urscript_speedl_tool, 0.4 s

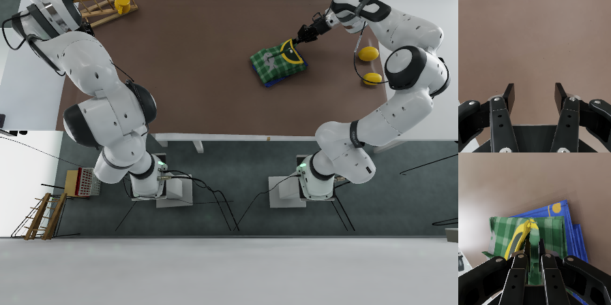R 329 1063 824, -70 71 -10, 69 71 15, 12. L -555 908 652, 0 100 -1, 22 1 98, 51. Camera 1139, 0 97 25, 100 0 0

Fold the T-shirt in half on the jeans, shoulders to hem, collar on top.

speedl(in_tool([-0.003, 0.000, -0.001, -0.01, 0.00, 0.01]), a=5) # right
rq_move(255) # right
speedl(in_tool([0.000, 0.000, 0.000, 0.00, 0.00, 0.00]), a=5) # left
rq_move(107) # left
